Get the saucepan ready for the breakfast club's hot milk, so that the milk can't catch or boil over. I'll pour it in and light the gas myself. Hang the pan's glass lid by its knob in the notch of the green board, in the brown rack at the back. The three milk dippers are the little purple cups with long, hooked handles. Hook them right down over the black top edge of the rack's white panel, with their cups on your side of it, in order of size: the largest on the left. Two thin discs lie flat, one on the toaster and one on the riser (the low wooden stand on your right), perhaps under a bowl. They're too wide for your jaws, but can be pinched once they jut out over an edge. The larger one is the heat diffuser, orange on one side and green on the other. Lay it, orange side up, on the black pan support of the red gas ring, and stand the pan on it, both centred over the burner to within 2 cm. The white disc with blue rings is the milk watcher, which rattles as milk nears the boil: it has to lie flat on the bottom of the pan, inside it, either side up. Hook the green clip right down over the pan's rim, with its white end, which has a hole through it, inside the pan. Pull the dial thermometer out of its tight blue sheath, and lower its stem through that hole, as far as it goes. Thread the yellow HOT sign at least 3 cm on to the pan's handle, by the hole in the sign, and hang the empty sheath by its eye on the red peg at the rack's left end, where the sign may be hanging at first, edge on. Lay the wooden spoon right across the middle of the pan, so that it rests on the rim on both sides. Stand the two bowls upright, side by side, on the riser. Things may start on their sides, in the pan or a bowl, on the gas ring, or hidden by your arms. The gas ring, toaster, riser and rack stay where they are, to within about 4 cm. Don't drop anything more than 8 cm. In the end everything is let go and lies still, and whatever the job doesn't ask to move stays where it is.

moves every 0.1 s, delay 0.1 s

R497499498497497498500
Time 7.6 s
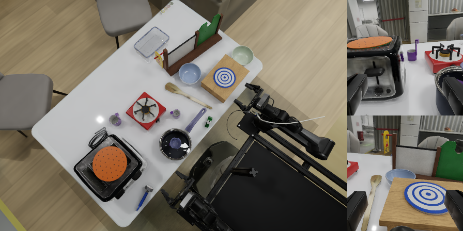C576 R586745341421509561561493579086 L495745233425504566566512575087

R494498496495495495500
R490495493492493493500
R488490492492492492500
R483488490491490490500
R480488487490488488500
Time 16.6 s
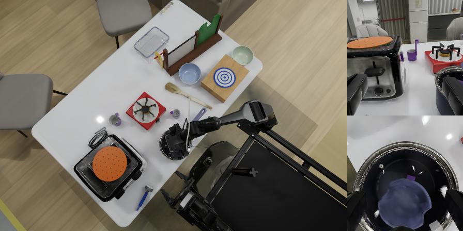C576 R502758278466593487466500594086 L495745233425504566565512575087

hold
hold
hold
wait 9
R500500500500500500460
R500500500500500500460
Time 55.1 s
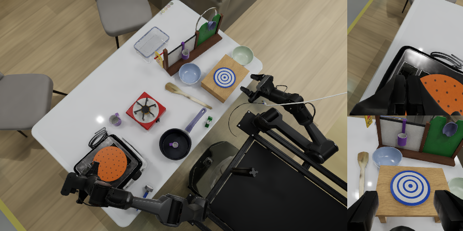C576 R588727347439551561566490574060 L407720239440577521533501594000

R492509510495501498500 L499502500
R495507509496501498500
R497505506498501498500
R499502504
hold
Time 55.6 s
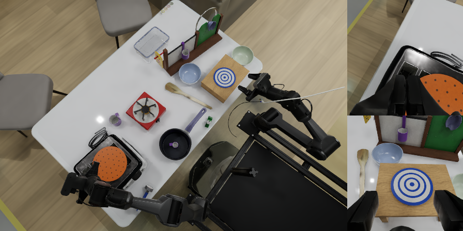C576 R586730349441555559567492574060 L407720239440577521534501594000

hold
hold
hold
hold
hold
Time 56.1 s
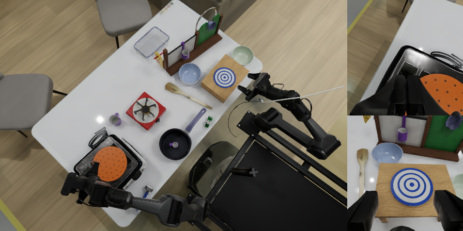C576 R586730349441555559567492574060 L407720239440577521534501594000

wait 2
L498512501499500499500
L497522502499500497500
L495532502499500496500
L494537503499500496500
L494539504499500496500
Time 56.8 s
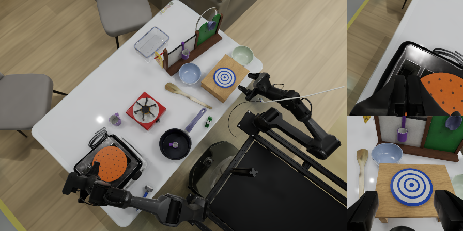C576 R586730349441555559567492574060 L406729239443580520533501594000

L494538505499500496500
L496532505499500497500
L498526504499500498500
L501519504
L503515505
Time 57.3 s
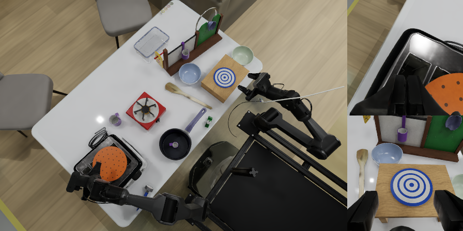C576 R586730349441555559567492574060 L404742239446582518532500595000

L503508504
L503502504
L503497504
L503497504
L507497505
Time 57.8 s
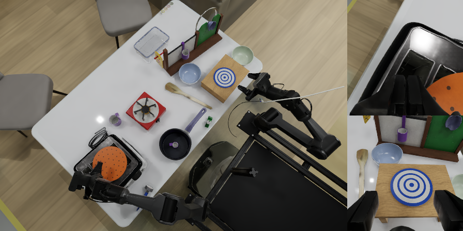C576 R586730349441555559567492574060 L404745239446582518532500595000

L511498507
L515498508
L518499511499500499500
L522501514
L526504517500501497500
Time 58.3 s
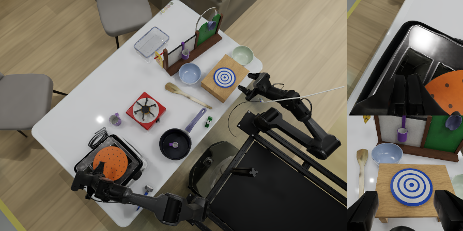C576 R586730349441555559567492574060 L406744239444581517532502595000

L528505519500502496500
L525506513499501497500
L530507516499501495500
L534508518499502494500
L528508516499502494500
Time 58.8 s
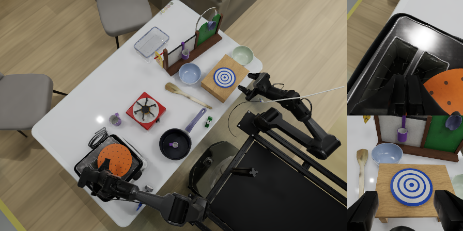C576 R586730349441555559567492574060 L415744245444581518533501595000

L519508507498500496500
L514507503498500497500
L514506503498500497500
L513507504498500497500
L511507503498500498500
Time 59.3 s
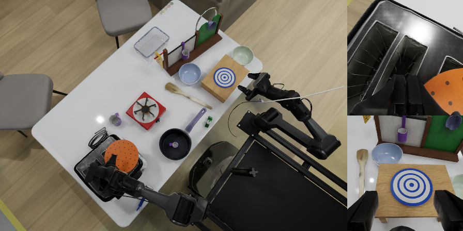C576 R586730349441555559567492574060 L419745247446582519533500595000

L509506502
L506505501
L506505501
L506504501
L506504501
L506504501499501498500
L506503502
L506503502
L505502501
L505502501
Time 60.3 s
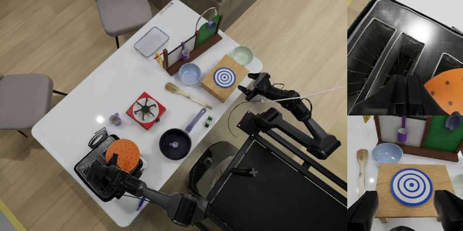C576 R586730349441555559567492574060 L420745248445582518533501595000

L505502501
L505502501
L505502501
L505502501
L504502501
L504502501
L504502502
R486500494494495502488 L500492500500500499500
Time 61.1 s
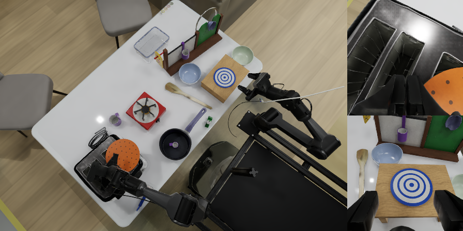C576 R586730349441555559567492574060 L420745248445582518533501594000

R473500488488491503488 L496481498500500500500
R463501482483487504493 L501475495500501499500
R459503477481487504500 L502472492500501499500
R470503481485490503500 L500478491
R472502481485492503500 L510481488500500502500
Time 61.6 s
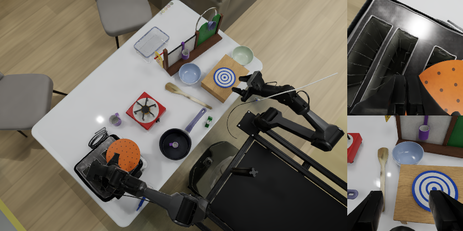C576 R575729345433561542557506582049 L424740248451585517535501594000

R471501481485492503500 L519483484500501503500
R470501479485491503500 L523485483
R469500477484491503500 L527489482500501503500
R468499475483491503500 L529494482500501503500
R468499475483491502500 L529498483500502504500
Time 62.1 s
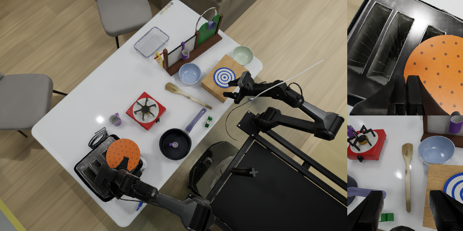C576 R562730338427565521546524586049 L438733242451585518539502592000

R467498473483491502500 L528500484501502506500
R467498471483491502500 L527501485502502507500
R468496470483491503500 L526501487502502508500
R467495469482491503500 L526500488503502509500
R466493468482492503500 L526500489504502511500
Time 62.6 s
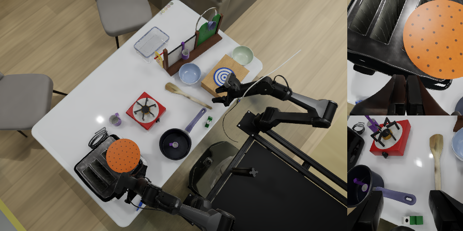C576 R549731330426567501537540584049 L455733236448583520542504591000

R466492467483491503500 L526500489504502511500
R478492474488494503500 L513500494503501509500
R478490474487494504500 L512499494504501510500
R476489472486494504500 L516500493505502512500
R470487468484493504500 L522500490505502514500
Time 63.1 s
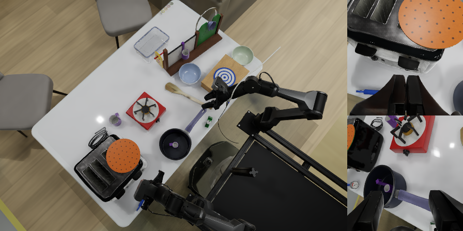C576 R535731321426564483530556577049 L471732230438574527546505589000

R479488473488494504500 L512499494504501511500
R479486472488494504500 L504499497504500509500
R477484469487494505500 L500499499503500509500
R472482466484494505500 L501499499503500509500
R470481463483494505500 L501498498504500510500
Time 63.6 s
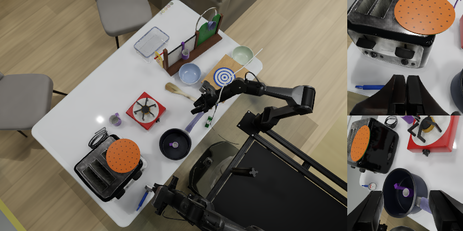C576 R523731314426560471527566570049 L481732227431565533548507587000

R470479463483494506500 L501498497504500510500
R472477463483494506500 L501497497504500510500
R473475463483494507500 L494497500502499507500
R473473462483495507500 L488496502501498504500
R474471462484495507500 L484496503501498502500
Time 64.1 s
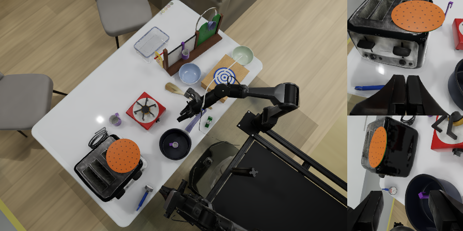C576 R505732302425551458523580555049 L488732225426555538550508586000

R475471463483495507500 L483496503501498502500
R475471463483496507500 L482496503
R475470463482496507500 L482496504
R488468471487496508500 L484498504
R489466470487496508500 L488499503
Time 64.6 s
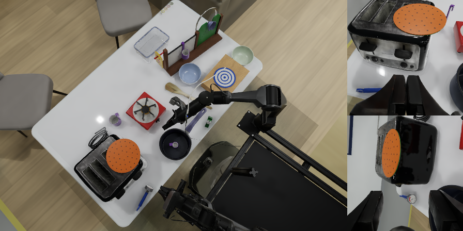C576 R489735292423542452524588541049 L485732225424554537549508587000

R486463468485496508500 L493498502
R482462466484496509500 L496498501
R491462470486495508500 L499498501
R496460472487495508500
R499457473488495509500
